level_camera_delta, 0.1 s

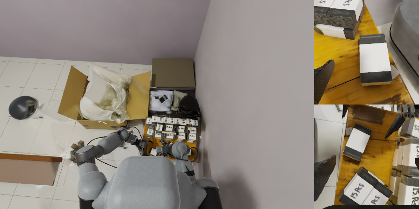R 3 1299 240, -39 90 21, -2 -24 97, 99. L -63 1406 246, 71 65 -28, -36 0 -93, 100. Camera 1469, -1 90 43, 100 1 0

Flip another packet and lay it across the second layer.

R486451506496517525501 L500500500500500500501
